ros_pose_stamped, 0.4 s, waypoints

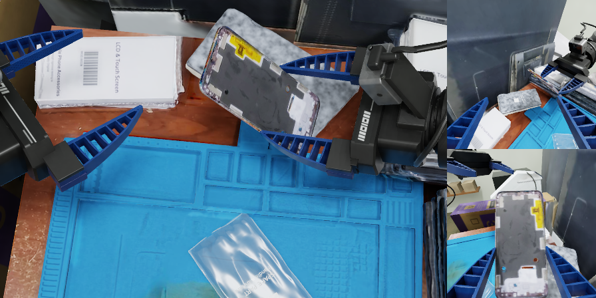R 401 -55 179, 16 93 -32, 98 -19 -7, 73. L 381 125 256, 63 -75 -21, -73 -66 17, 102. Camera 131 -17 910, 28 3 -96, 10 -100 0
right_pose: {position: {x: 0.4006, y: -0.0545, z: 0.1788}, orientation: {x: -0.640, y: -0.500, z: -0.430, w: 0.394}}
right_gripper: {position: 0.0733}
left_pose: {position: {x: 0.3810, y: 0.1246, z: 0.2557}, orientation: {x: 0.729, y: -0.267, z: 0.546, w: 0.316}}
left_gripper: {position: 0.1022}

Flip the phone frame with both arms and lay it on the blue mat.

right_pose: {position: {x: 0.3654, y: -0.0517, z: 0.2218}, orientation: {x: -0.542, y: -0.469, z: -0.500, w: 0.486}}
right_gripper: {position: 0.0630}
left_pose: {position: {x: 0.3639, y: 0.0866, z: 0.2641}, orientation: {x: 0.641, y: -0.333, z: 0.558, w: 0.409}}
